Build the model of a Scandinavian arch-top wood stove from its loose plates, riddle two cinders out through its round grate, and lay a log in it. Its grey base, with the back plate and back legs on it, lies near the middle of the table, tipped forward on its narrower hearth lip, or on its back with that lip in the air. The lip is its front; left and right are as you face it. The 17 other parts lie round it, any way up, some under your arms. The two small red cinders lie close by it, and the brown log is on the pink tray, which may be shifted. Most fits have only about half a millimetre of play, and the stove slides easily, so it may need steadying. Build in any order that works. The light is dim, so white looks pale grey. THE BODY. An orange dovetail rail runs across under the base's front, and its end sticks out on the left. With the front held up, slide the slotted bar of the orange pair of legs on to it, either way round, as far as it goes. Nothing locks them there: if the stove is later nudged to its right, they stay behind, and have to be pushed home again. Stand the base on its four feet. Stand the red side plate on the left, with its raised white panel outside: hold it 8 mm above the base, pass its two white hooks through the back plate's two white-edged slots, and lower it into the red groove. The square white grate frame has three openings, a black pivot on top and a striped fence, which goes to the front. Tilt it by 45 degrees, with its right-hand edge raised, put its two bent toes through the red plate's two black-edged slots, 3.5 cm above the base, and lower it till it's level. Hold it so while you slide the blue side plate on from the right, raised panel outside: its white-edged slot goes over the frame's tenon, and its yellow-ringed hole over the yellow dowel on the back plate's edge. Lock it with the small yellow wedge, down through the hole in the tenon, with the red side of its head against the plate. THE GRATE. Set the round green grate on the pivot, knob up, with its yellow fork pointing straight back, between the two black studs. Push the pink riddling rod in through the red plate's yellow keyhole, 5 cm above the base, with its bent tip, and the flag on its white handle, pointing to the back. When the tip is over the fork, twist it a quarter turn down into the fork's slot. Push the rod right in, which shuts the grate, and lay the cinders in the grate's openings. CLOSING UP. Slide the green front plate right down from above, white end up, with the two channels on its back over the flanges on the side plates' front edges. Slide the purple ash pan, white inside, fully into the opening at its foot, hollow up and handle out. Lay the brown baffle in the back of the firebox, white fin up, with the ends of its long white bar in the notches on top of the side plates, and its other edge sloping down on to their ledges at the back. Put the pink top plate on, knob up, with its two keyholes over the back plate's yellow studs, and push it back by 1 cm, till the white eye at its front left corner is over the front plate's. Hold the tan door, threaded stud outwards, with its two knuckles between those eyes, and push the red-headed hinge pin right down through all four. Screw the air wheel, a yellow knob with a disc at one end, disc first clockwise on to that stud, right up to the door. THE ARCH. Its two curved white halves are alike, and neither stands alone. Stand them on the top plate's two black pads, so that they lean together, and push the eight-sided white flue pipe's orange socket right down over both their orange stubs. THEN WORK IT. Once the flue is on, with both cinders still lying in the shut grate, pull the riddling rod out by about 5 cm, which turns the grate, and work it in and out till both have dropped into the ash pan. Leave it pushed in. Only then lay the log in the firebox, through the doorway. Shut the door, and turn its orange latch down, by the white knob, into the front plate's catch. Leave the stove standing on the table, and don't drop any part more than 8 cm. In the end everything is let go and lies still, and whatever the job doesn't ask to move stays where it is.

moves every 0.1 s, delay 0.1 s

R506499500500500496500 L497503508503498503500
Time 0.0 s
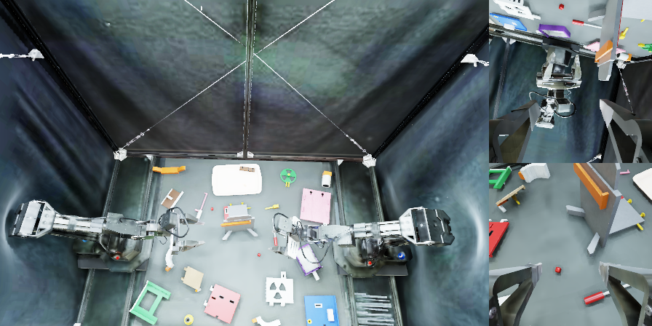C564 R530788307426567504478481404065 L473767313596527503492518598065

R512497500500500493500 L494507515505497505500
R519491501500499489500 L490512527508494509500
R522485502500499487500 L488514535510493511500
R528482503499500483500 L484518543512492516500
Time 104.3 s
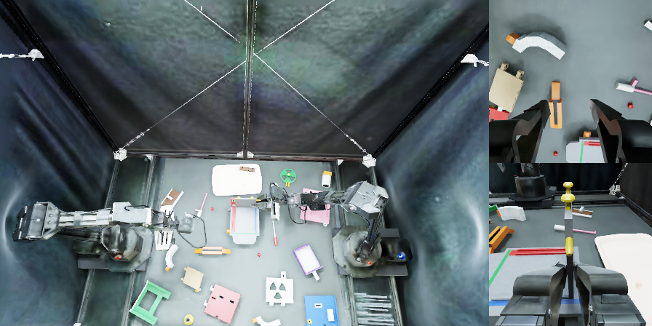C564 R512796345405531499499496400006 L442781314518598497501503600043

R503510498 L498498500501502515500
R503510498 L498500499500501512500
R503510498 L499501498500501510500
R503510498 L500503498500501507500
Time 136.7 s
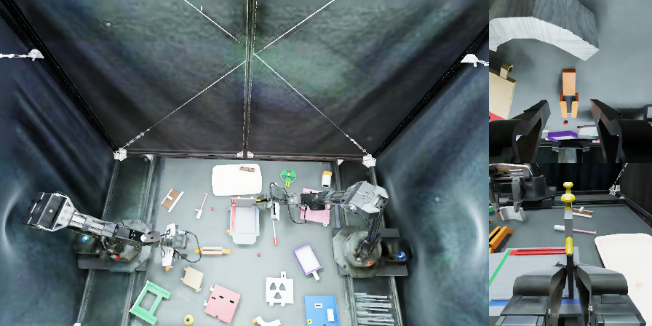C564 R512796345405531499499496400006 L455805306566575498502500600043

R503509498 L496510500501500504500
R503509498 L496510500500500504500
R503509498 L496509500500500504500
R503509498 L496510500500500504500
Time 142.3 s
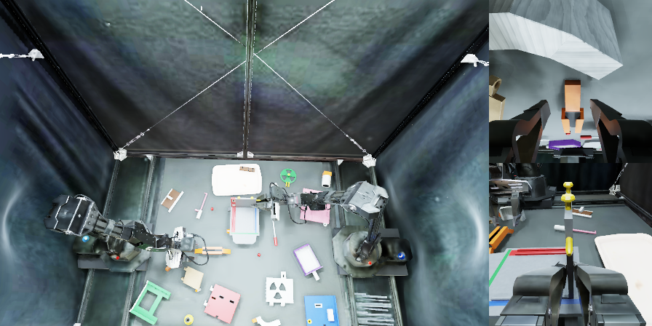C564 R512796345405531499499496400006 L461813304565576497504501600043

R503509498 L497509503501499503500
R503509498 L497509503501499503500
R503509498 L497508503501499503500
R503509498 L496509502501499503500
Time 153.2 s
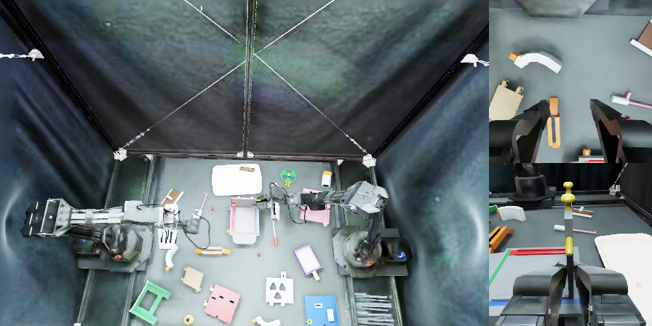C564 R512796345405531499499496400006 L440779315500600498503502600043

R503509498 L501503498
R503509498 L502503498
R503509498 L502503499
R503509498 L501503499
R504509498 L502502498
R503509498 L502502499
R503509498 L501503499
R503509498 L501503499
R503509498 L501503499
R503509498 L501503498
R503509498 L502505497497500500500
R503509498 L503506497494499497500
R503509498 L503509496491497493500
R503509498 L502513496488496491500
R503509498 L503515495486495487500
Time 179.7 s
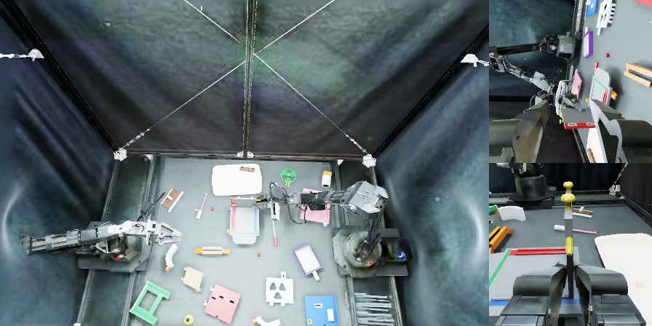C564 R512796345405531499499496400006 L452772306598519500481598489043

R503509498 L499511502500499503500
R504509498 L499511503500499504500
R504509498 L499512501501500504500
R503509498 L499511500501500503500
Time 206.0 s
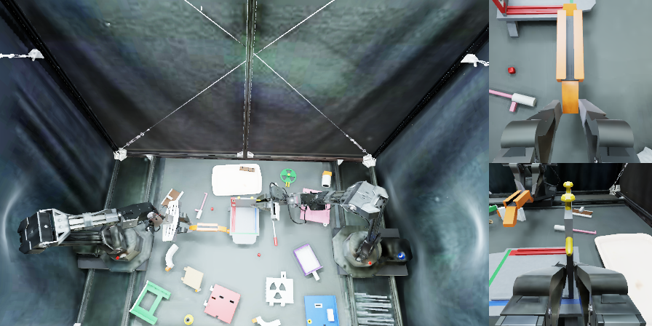C564 R512796345405531499499496400006 L457798319549587499495502400017

R504509498 L501536504500496498490
R504509498 L501523503500496498490
R504509498 L501516502500497499490
R504509498 L500511502500497499490
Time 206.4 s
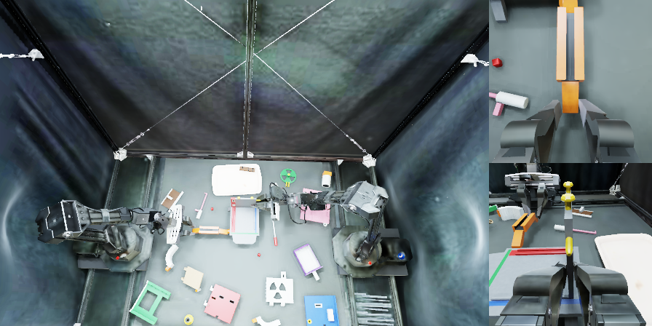C564 R512796345405531499499496400006 L457810319551586499495502400018

R504509498 L499508502
R503509498 L498505502
R504509498 L498502502
R504509498 L498501502
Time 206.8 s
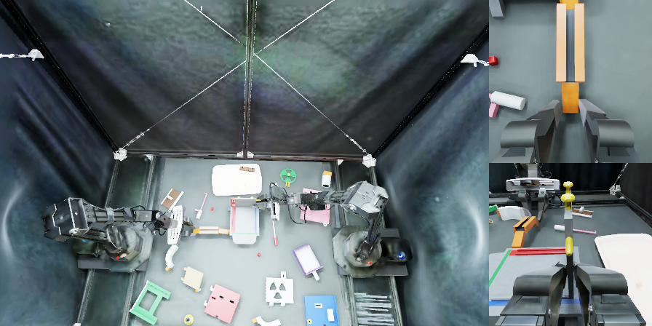C564 R512796345405531499499496400006 L458812319552586499496501400018

R504509498 L499501503
R503509497 L499501503
R504509498 L498500502
R504509498 L498500503
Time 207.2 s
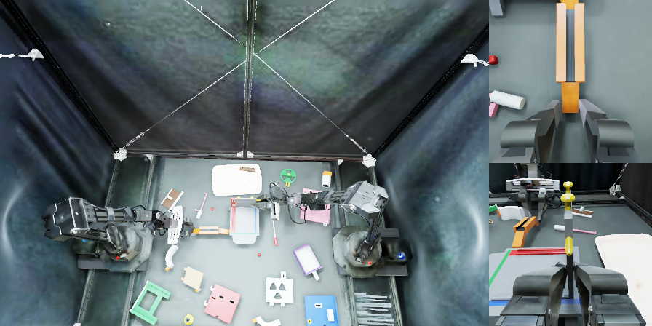C564 R512796345405531499499496400006 L458812319552586499496501400018

R504509498 L498500502
R504509498 L498500502
R503509498 L499500502
R503508498 L498500502
R503509498 L499500502
R504509498 L499500502
R504509498 L499500502
R503509498 L499500502
R504509498 L499500502
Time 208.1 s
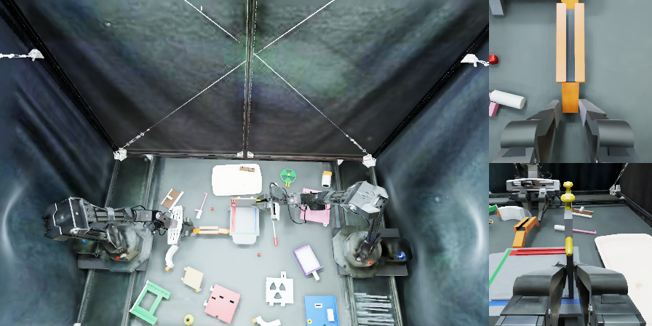C564 R512796345405531499499496400006 L458813319552586499497501400018

R504509498 L505501502501499500505
R504509498 L510502502501500501500
R503509499 L510500501
R504509498 L512500501
R504509498 L512501500502502500500
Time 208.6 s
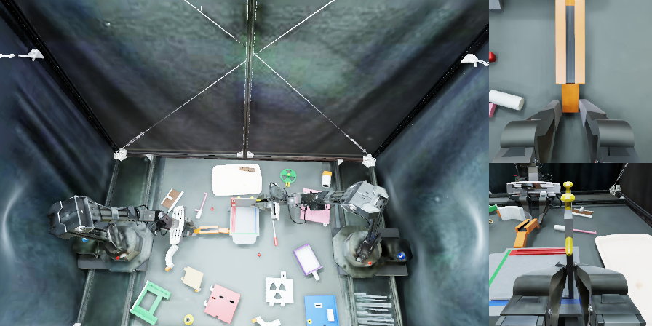C564 R512796345405531499499496400006 L459815320549587499497500400018

R504509498 L511500500
R503508498 L510500500502502499500
R504509498 L510501501502502498500
R504509498 L509502500
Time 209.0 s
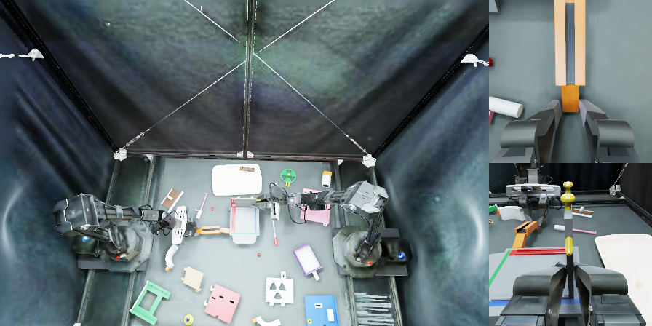C564 R512796345405531499499496400006 L460816320548588499496501400018

R503510498 L508501501
R503509498 L507500501
R503508498 L503502500
R503509498 L500502500501499500500
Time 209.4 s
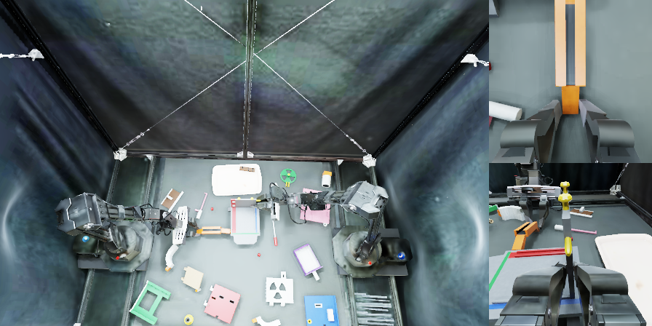C564 R512796345405531499500496400006 L461816320549587499495501400018

R503509498
R503508499
R503508498
R503509498
R503509498
R503509498
R503508498
R503509498
R504509499
R503509498
R503509498
R503508499
R503509498
R503509498
R504509499
R503509498
R503509498 L504500500
R504509499 L507498500
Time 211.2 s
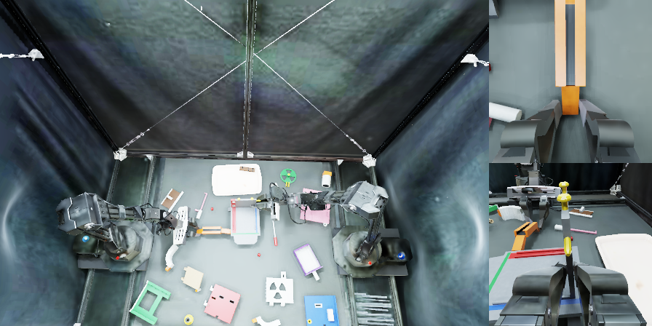C564 R512796345405531499500496400006 L461817320549587499496501400018

R504509499 L510497500501500499500
R503508499 L509497500
R503509498 L511497500
R503509498 L513496500500500498500
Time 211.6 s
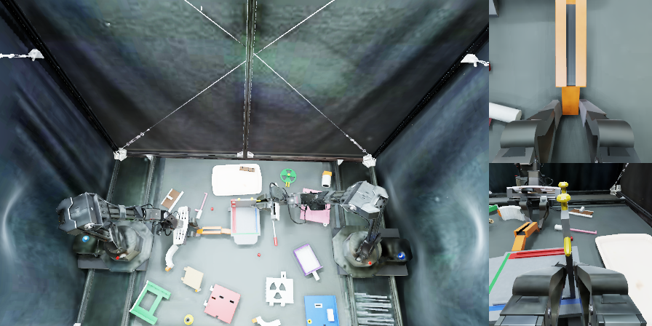C564 R512796345405531499500496400006 L462817320548587499496501400018

R503509498 L513496500
R503509498 L511495500
R503509498 L507497500
R503509498 L505498501
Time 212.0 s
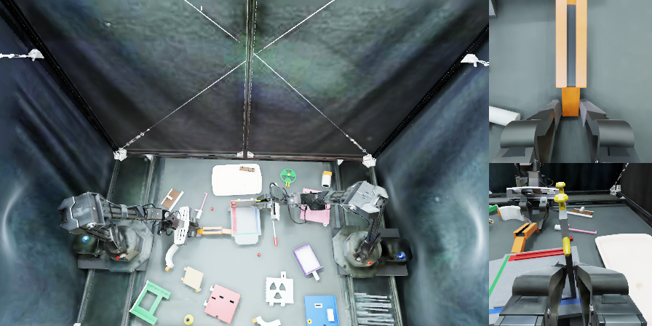C564 R512796345405530499500496400007 L463817320548588498496500400018

R503509498 L505497501
R503509498 L503497501
R503509498 L504497501
R503509498 L504497501
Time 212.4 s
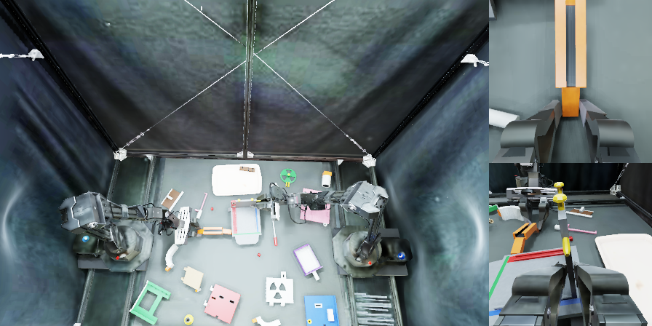C564 R512796345405531499500496400007 L463817319549587498495500400018

R503509498 L503497501
R503509498 L503497501
R503509498 L503497501
R503509498 L503497501
R503509499 L503497501
R503509498 L503497501
R503509498 L503498501
R503509498 L503498501
R503509498 L503498501
R503509498 L503497501
R503509498 L498496500
R503509498 L492495501
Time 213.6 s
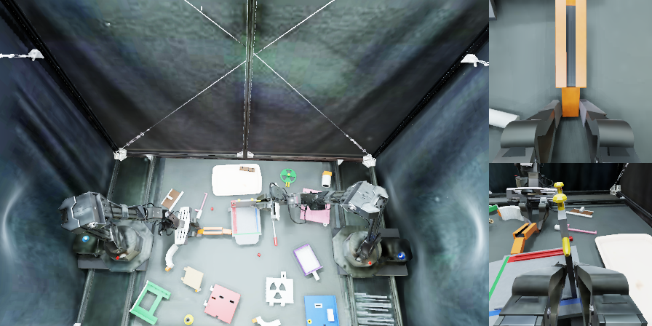C564 R512796345405531499500496400007 L463817319549587498495500400018

R503509498 L493496501
R503509498 L492497501501499500500
R503509498 L491498501
R503509498 L496495501501500502500
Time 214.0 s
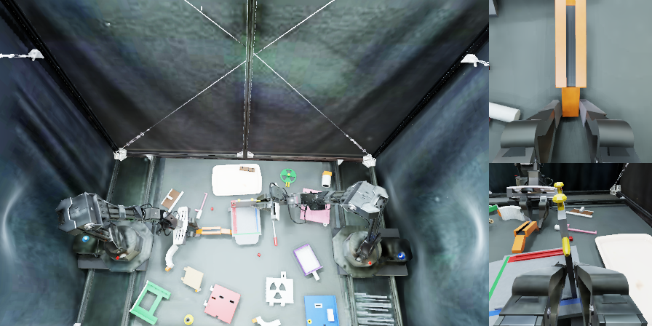C564 R512796345405530499500496400007 L461817319549587498495500400018

R503509498 L501494501502500504500
R503509498 L503495501502502506500
R503509498 L504496500503505507500
R503509498 L504496500503505508500
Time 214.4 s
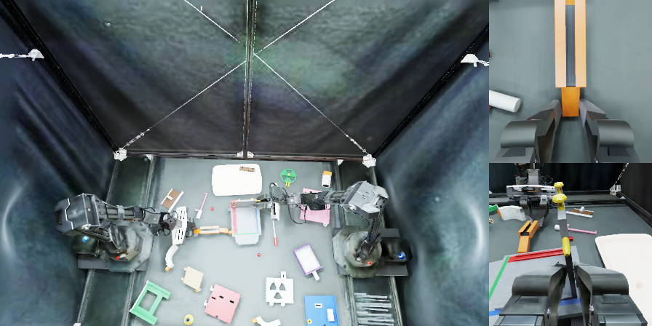C564 R512796345405530499500496400007 L459817320542591498500498400018

R503509498 L504496500503504509500
R503509498 L505495500503504506500
R503509498 L505495500502504502500
R504509499 L502497500
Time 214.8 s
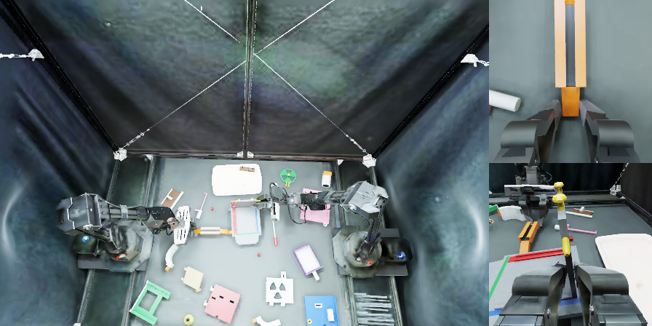C564 R512796345405530499500496400007 L458817319531595499497499400018

R503509498 L501499501501501499500
R503509498 L501498501
R503509498 L501498500
R503509498 L501498500
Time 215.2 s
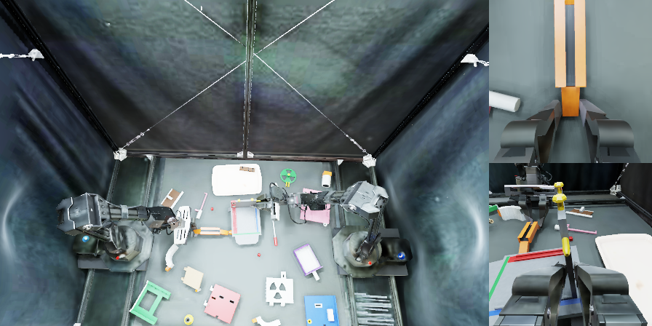C564 R512796345405530499500496400007 L458817319531595498496500400018

R504509499 L501498500
R503509498 L501498500
R503509498 L501498500
R504509499 L501498500
R504509499 L501498500
R503509498 L501498499
R503509498 L501498499
R504509499 L501498500
R504509499 L502498500
R503509498 L501498500
R503502499500500498494 L501498500
R503497499 L501498500
R503493500 L501498499
R503489499 L501498500
R502489500 L502498500
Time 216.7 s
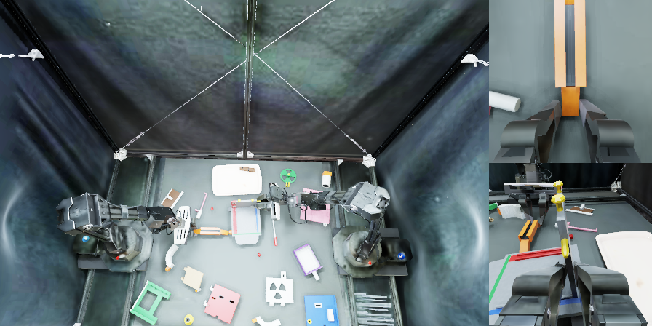C564 R512796345406533499499495400007 L458817319531595499496500400018

R501491500 L501498500
R501491500 L501498500
R501491500 L501498499
R501494500 L501498500
R501497501 L501498499
R501498500 L501498500
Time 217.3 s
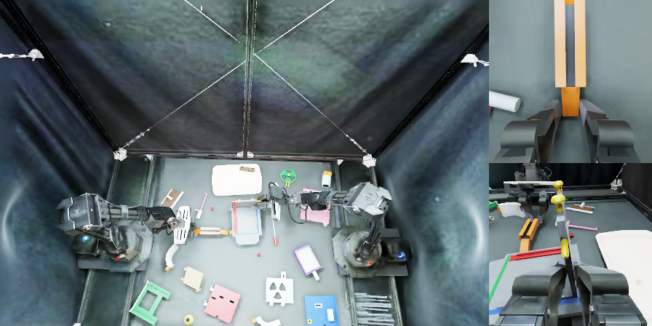C564 R512796344406534499500496400007 L458817319531595499496500400018

R501501500 L501498500
R501503500 L501498499
R501505500 L502498500
R502507500 L502498500
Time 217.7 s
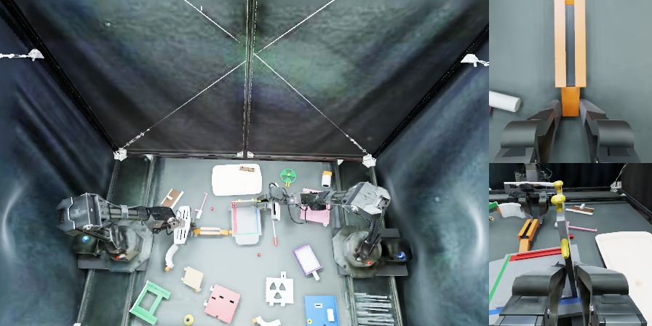C564 R512796345405532499500496400007 L458817319531595499496500400018

R502507500 L501498500
R502507500 L501498499
R503507499 L501498500
R503506499 L502498500
